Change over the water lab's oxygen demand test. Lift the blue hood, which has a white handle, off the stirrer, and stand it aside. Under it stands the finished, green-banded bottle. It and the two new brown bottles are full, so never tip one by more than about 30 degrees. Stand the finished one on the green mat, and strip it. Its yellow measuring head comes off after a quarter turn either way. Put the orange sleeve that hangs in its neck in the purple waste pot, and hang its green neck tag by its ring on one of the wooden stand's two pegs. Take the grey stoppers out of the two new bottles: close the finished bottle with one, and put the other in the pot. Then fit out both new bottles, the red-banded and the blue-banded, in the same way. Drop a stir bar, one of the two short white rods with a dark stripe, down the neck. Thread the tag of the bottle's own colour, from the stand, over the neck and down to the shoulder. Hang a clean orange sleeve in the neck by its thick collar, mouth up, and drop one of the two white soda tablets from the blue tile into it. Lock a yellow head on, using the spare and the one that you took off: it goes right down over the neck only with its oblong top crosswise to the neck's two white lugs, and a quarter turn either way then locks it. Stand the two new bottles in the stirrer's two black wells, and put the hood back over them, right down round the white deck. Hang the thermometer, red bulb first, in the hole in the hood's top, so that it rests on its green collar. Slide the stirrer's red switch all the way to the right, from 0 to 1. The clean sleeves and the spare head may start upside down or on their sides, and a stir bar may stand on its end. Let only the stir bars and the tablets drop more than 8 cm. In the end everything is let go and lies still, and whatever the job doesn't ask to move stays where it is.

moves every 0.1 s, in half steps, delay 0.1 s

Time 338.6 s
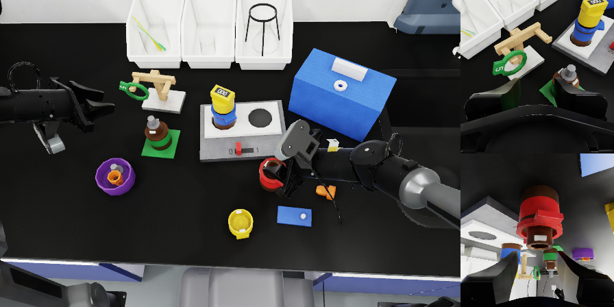C561 R516650331440568541445502416050 L426635363561561551565500424041

hold
R504478502502500502500
R510454501504500504500
R520436498506500501500
R530428495
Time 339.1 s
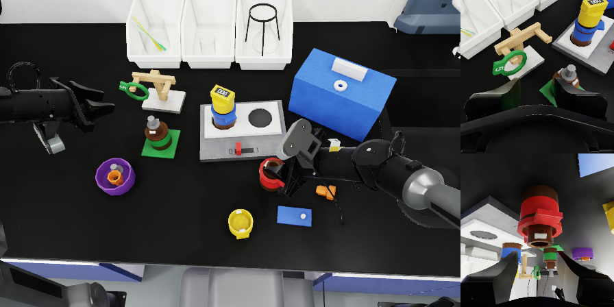C561 R517647331440568541445502416050 L426635363561561551565500424041

R565464488501496486500
R599502485493492470500
R620546475484486459500
R630570466478484456500
